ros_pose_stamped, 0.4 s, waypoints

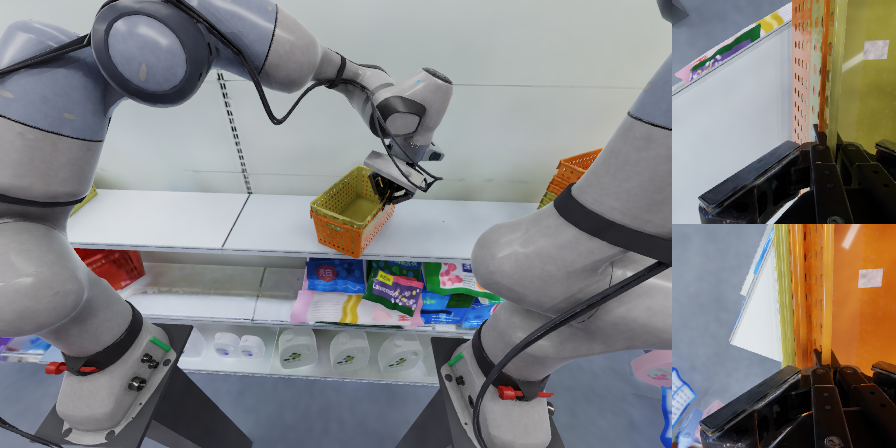R 368 -810 246, 11 10 -99, 87 47 15, 4. L 388 -176 135, 4 19 -98, 49 85 19, 5. Camera -227 -74 622, 74 4 -68, 5 -100 0
right_pose: {position: {x: 0.3681, y: -0.8100, z: 0.2460}, orientation: {x: 0.512, y: 0.856, z: 0.071, w: 0.023}}
right_gripper: {position: 0.0035}
left_pose: {position: {x: 0.3883, y: -0.1758, z: 0.1349}, orientation: {x: -0.254, y: -0.962, z: -0.100, w: 0.004}}
left_gripper: {position: 0.0055}

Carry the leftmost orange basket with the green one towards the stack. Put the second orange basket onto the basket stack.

right_pose: {position: {x: 0.3676, y: -0.8167, z: 0.2346}, orientation: {x: 0.504, y: 0.860, z: 0.073, w: 0.025}}
right_gripper: {position: 0.0341}
left_pose: {position: {x: 0.3913, y: -0.1825, z: 0.1263}, orientation: {x: -0.245, y: -0.963, z: -0.110, w: -0.004}}
left_gripper: {position: 0.0344}
